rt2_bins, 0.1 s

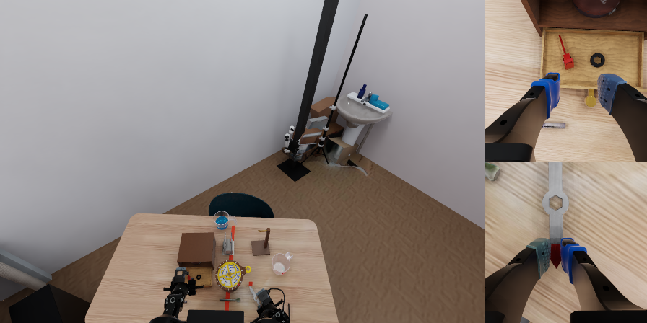R 162 -159 40, 40 28 -87, 53 -85 -3, 12. L 243 187 114, 61 6 -79, 8 -100 -1, 36. Camera -54 -70 1204, 71 1 -71, 2 -100 1

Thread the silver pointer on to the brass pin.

0 133 125 132 128 125 127 255 128 126 124 126 129 129 158
